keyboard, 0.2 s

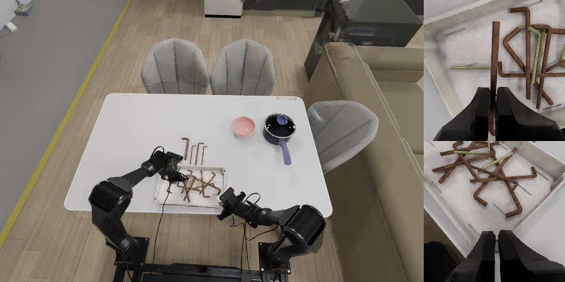R 51 992 341, -48 72 50, 72 0 70, 2. L -181 973 435, 3 100 7, 91 0 -41, 5. Camera 1045, 0 83 56, 100 0 0

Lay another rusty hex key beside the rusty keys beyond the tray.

L> a4 r1 w17 e8 j1 x5
